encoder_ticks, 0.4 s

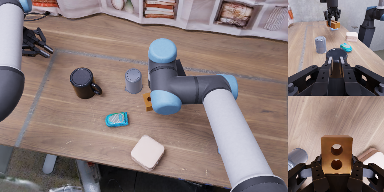R joints -168 -73 100 -117 -90 77, 529 4 150, -1 -1 -100, -90 -43 1, 51. L joints -159 -32 39 -38 -138 156, 632 443 188, -26 -90 -35, -96 28 0, 15. Camera 93 -21 1045, 44 8 -90, 17 -99 0
142,1220,3190,718,1021,2927,51,243,1680,2492,1621,476,3820,15

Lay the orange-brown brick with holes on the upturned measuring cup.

206,1380,2926,819,1022,3016,11,243,1680,2492,1621,476,3820,15
